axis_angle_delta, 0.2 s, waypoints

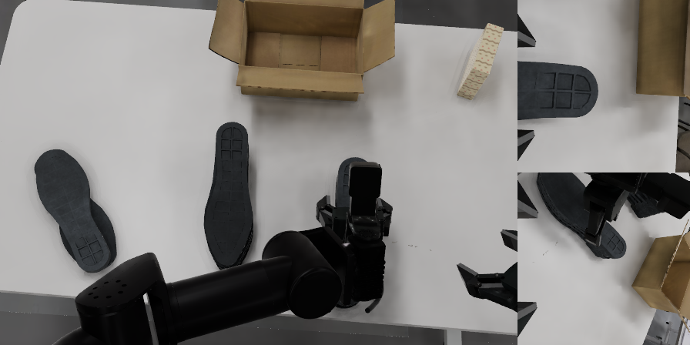R 417 -285 172, 50 49 -71, 70 -71 0, 79. L 505 -99 57, 67 3 -74, 9 -100 4, 79. Camera 142 6 1094, 36 5 -93, 15 -99 0

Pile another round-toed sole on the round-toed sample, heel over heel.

right position: 0.0 0.0 0.0; gripper: 8.0
left position: -0.2 0.3 1.3; gripper: 8.0
